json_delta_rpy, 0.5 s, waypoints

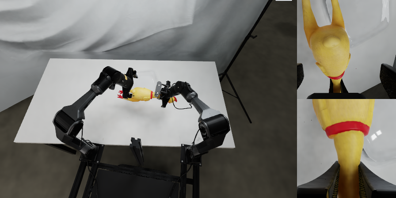R 316 -101 156, 25 46 -85, 96 -20 17, 21. L 322 51 256, 32 -34 -88, 91 -15 39, 100. Camera -158 -43 991, 48 1 -88, 2 -100 0

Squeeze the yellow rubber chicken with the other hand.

{"right": {"position": {"x": 13.4, "y": 2.6, "z": 15.7}, "rotation": {"roll": 1.3, "pitch": -3.0, "yaw": -0.8}, "grip": 0.00}, "left": {"position": {"x": -2.5, "y": -0.5, "z": -0.5}, "rotation": {"roll": -0.3, "pitch": 0.7, "yaw": 0.1}}}
